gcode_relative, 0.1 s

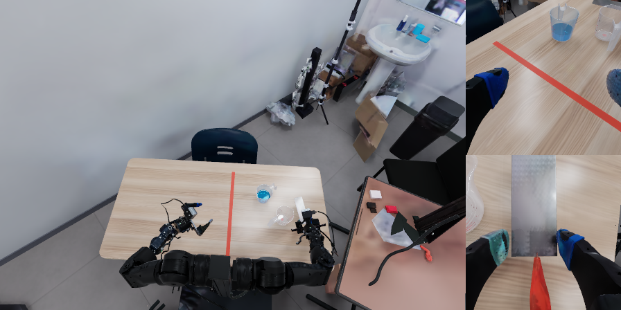R 321 -389 77, 67 -1 -75, 19 -96 18, 43. L 286 112 202, 60 -75 -27, -78 -63 0, 90. Camera -118 -34 1354, 54 3 -84, 6 -100 1

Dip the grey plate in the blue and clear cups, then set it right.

T1 G91 G1 X0.8 Y2.7 Z-9.2 A2.5 B0.2 C-2.4 S36.9
T2 G91 G1 X0.0 Y0.0 Z0.0 A0.0 B0.0 C0.0 S90.4
